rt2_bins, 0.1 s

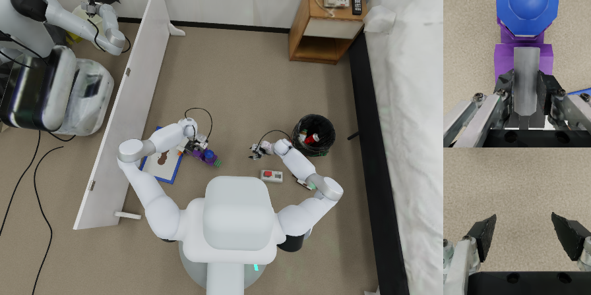R 468 -152 114, 12 55 -83, 98 -19 1, 65. L 465 189 169, -9 -13 -99, -89 47 2, 24. Camera 29 30 1491, 32 1 -95, 5 -100 0

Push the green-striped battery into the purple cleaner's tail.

0 128 128 128 128 128 128 88 123 109 126 128 128 128 255
